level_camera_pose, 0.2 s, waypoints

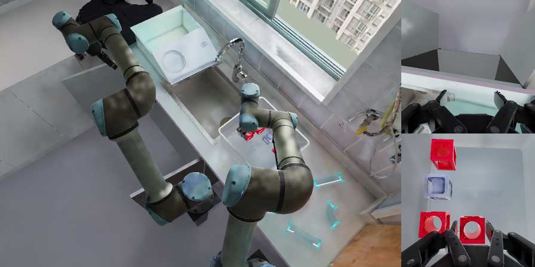R 243 1175 551, 13 98 -17, -78 0 -63, 57. L -450 1030 874, 37 93 6, -63 20 75, 88. Camera 1928, 0 91 42, 100 0 0
R561794388513598483422500437057 L388758468537593506437520575088

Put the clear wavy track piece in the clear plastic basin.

R570775374506599486406501466057 L388757468537593506437520575088
